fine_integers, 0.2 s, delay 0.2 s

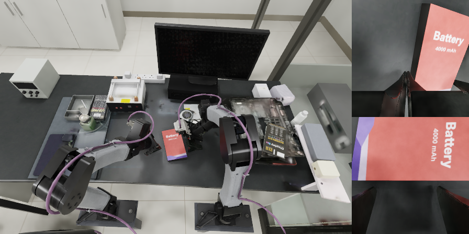R 306 -80 32, -20 67 -72, 97 26 -3, 86. L 277 54 33, 51 -32 -80, 35 -77 54, 0. Camera -90 -34 834, 56 1 -83, 3 -100 1
30574,-8027,3162,-15068,-19380,-5762,8606,27691,5406,3338,25092,6793,5953,0

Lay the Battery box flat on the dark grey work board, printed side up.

29746,-8478,1165,-15073,-19131,-5510,8673,26960,4887,988,25361,6868,5638,0
